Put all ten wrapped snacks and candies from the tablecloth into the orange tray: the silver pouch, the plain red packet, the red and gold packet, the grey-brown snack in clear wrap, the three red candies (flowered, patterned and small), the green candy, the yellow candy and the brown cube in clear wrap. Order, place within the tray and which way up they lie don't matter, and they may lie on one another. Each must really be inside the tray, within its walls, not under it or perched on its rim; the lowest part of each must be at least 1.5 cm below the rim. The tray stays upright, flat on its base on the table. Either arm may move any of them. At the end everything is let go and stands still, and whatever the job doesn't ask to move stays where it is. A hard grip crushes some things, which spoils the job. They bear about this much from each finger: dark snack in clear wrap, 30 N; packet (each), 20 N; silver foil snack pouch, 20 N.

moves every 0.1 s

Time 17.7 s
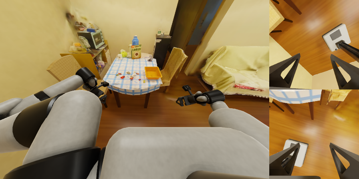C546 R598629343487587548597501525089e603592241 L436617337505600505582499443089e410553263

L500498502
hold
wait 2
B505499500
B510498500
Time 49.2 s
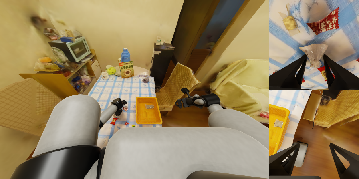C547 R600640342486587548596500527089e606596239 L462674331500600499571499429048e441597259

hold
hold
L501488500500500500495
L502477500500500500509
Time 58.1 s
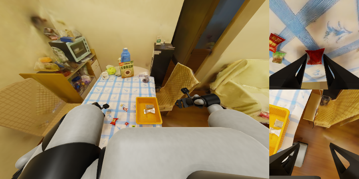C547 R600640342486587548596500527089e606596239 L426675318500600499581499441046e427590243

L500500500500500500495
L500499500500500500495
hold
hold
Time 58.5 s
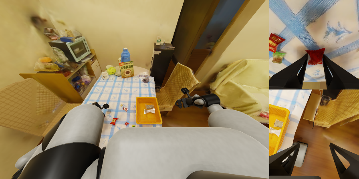C547 R600640342486587548596500527089e606596239 L426675318500600499581499441043e427589243

L500488500500500500495
L500476500500500500509
L499458500500503500500
L497448498499506500500
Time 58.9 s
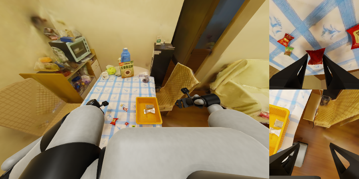C547 R600640342486587548596500527089e606596239 L426665320500600500579500439043e423585243

L511447502499510501500
L525452504499513501500
L546471511499514499500
L554484519500513500500
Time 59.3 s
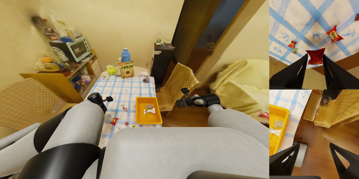C547 R600640342486587548596500527089e606596239 L440648321501600497565498424043e418573249

L558488526501512500500
L557484533503512501500e517492548
L559484534504512500500
L560485533504513500500
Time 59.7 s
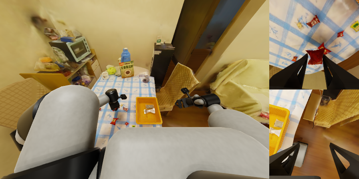C547 R600640342486587548596500527089e606596239 L462646329500600497553498415043e423572265

L561487530502513500500
L564489526501513499500
L564488528502513499500
L565489526501513499500
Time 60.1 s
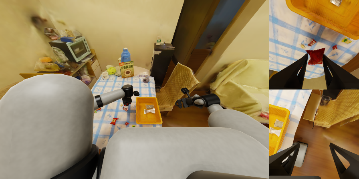C547 R600640342486587548596500527089e606596239 L488644341499600499535499406043e439572283

L567490524501514499500
L567490524501514499500
L566497522501514499500
L564504521501514499500
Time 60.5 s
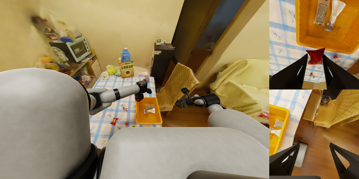C547 R600640342486587548596500527089e606596239 L513643351500600500516500401043e456572295

L545529511500514499500e539508510
L525550504499514499500e528516499
L506559498499508500500
L502560493
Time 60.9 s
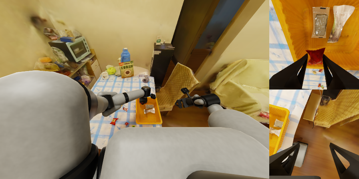C547 R600640342486587548596500527089e606596239 L521659354500600500501500400043e467577296

L504541498
L506527498
L506512500
L504502501
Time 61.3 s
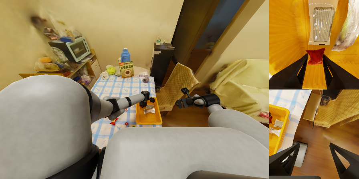C547 R600640342486587548596500527089e606596239 L522672353500600500500500400043e473582294

L502499500
hold
hold
L500499501500500500514
L500498501500500500510
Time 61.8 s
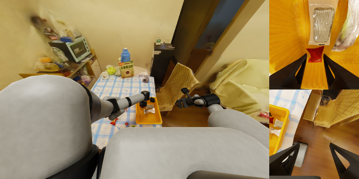C547 R600640342486587548596500527089e606596239 L522672353500600500500500400048e473582294

L501489500
L500481500
L498465500500492499500
L495454500499484499500
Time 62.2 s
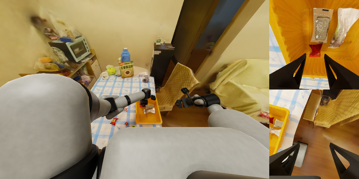C547 R600640342486587548596500527089e606596239 L523662353502600500509500400053e469581294

L481454491500477498500
L467460481500473497500
L448486470500471498500
L439508465500470498500
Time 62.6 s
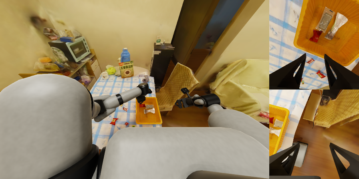C547 R600640342486587548596500527089e606596239 L511647347507600505545502411053e456581289

L438519455498470498500
L462516469498482499500
R501497500e501502501 L463509470499482501500e471502479
R500497501e501506502 L456503471502475498500e471520459
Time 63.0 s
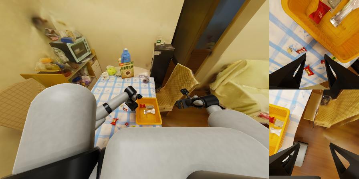C546 R598635341487587548597500525089e601589238 L493646337509599508568500427053e442583276

R500501501 L435508464503468499500e472535432
R500504499 L433521447499468499500e489534413
R500502500 L444525443498471498500
R499498501 L458519452499479497500
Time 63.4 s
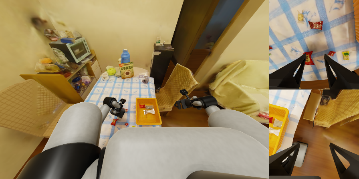C546 R598637342487587548597500525089e601590238 L468653325505599515592502461053e437594250

R500495500 L462513461500485497500
L473515475500493499500e497497467
R500503500 L485519483e497498482
R500504500 L500512490
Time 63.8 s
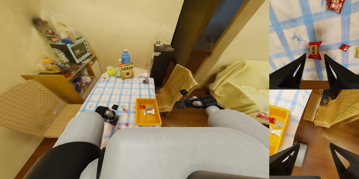C546 R598641342486587548596500527089e603594238 L457664312504598517597501476053e439598232

L500503496
hold
hold
hold
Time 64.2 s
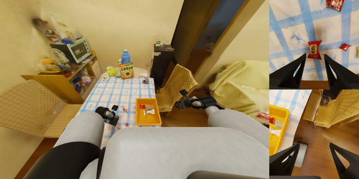C546 R598642342486587548596500527089e603594238 L457665311504598517597500476053e439598231

hold
hold
hold
L500502499499495499521
L499504498499491499521
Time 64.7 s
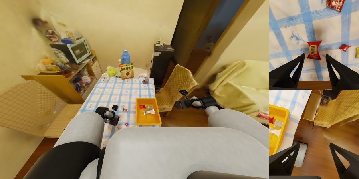C546 R599642342486587548596500527089e603594238 L457666311504598517598499479067e440599231

L500512499499493499512
L502519500
L501519503e507504503
L504516505e508504504
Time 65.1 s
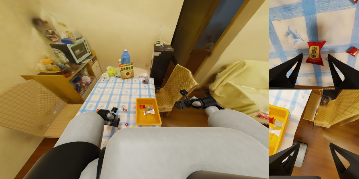C546 R598642342486587548596500527089e603594238 L456673310503599515599499483073e443601231

L504511506
L504507504
L502502504
L503499503
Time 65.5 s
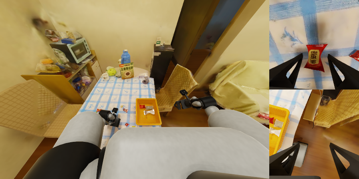C546 R599642342486587548596500527089e603594238 L456676311503599515599499484073e444602232

L503499502
L503499502
L503499502
L503499502
L503499502
L503499502
L502499502501500500495
L503498502501500500495
L502498501500500500495
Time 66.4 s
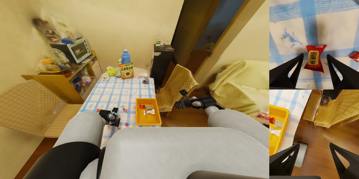C546 R599642342486587548596500527089e603594238 L457676311504599516599499484069e445602232

L501498500500500500495
L501498500500500500495
L501499500500500500495
L500499500500500500495
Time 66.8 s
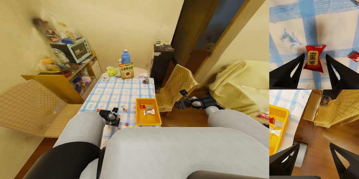C546 R599642342486587548596500527089e603594238 L457676311504599516599499484062e445602232

L500499499500500500495
L499499499500500500495
L499499500500500500495
L499499500500500500495
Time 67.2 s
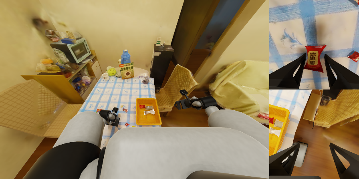C546 R599642342486587548596500527089e603594238 L457676312504599516599499484054e445602232

L499500499500500500495
L499500499500500500495
L500499501500500500495
hold
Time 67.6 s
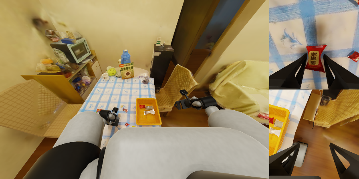C546 R599642342486587548596500527089e603594238 L457676312504599516599499484048e445602232

hold
L504488500500500500495
L508476500500500500509
L519459504501511500500
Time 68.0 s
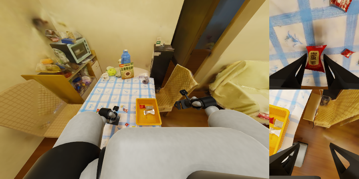C546 R599642342486587548596500527089e603594238 L460669312504599516598499481048e444602233

L527451502500522500500
L542455505500529500500
L550462509501530501500
L558478508501530501500
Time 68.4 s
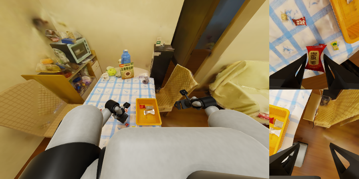C546 R599642342486587548596500527089e603594238 L481654312512599512582497443048e436594245

L556488513502529502500
L558493516502528502500
L563491520504529501500
L568490520504529499500
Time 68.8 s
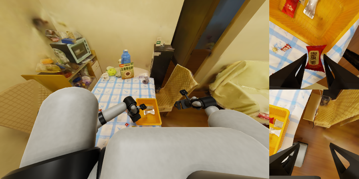C546 R599642342486587548596500527089e603594238 L506653314514599505551497414048e439584270

L568490519503529499500
L567500519503530499500
L568509517503531499500
L554525513503524499500
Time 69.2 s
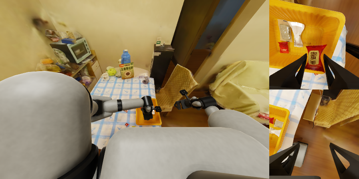C546 R599642342486587548596500527089e603594238 L532658319516599500512498401048e456574291

L545534510503517499500
L527534503501509500500
L517527497499503499500
L511513497
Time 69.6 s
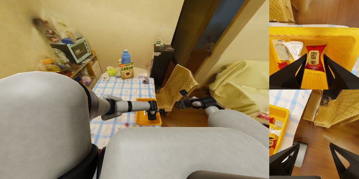C546 R599642342486587548596500527089e603594238 L540670322516599501501500400048e468576294

L506504497
L503499499
L503499500
L503499500
L502499500
